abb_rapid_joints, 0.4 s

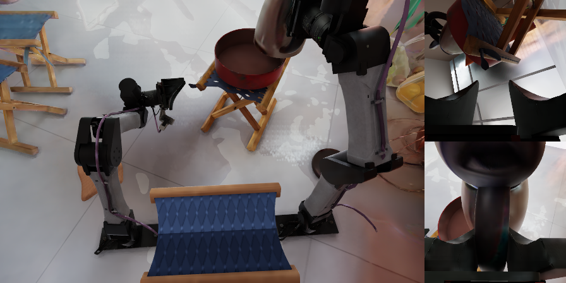R joints 17 99 144 -56 15 3, 413 -228 522, 98 3 -18, 3 -100 -1, 33. L joints -6 119 73 58 78 113, 475 100 267, 9 -99 4, 57 2 -82, 51. Camera -141 16 850, 52 -2 -85, -6 -100 -2
T_ROB_R: MoveAbsJ [16.9,98.6,143.9,-55.7,14.5,3.1], vmax, fine, tool0;
T_ROB_R: g_MoveTo 33.2;
T_ROB_L: MoveAbsJ [-6.0,118.5,72.9,57.7,78.4,113.2], vmax, fine, tool0;
T_ROB_L: g_MoveTo 51.2;

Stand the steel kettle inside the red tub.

T_ROB_R: MoveAbsJ [22.9,98.8,132.7,-47.4,13.5,3.2], vmax, fine, tool0;
T_ROB_R: g_MoveTo 0.0;
T_ROB_L: g_MoveTo 52.0;
